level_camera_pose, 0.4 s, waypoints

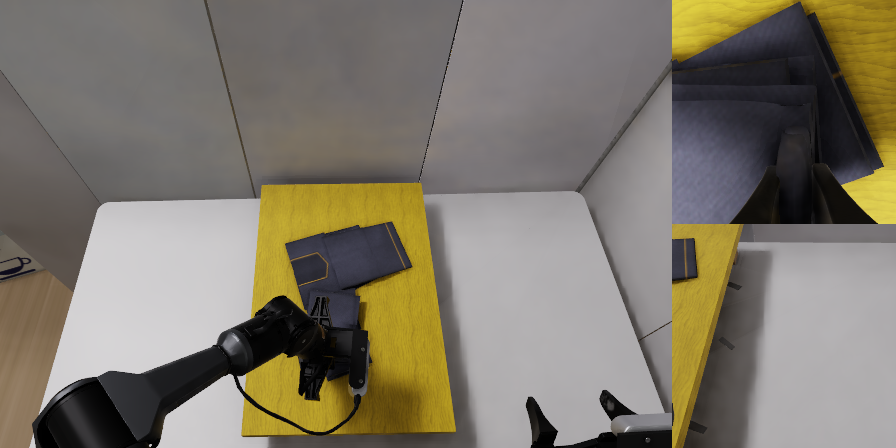R 318 674 132, -7 47 88, 100 1 7, 100. L -12 819 242, 23 97 11, -9 14 -99, 13. Camera 941, 0 85 53, 100 0 0
R580668283493547588600501507100 L497705311523597511491514401013

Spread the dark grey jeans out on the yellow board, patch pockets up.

L483705314522597494458504409000
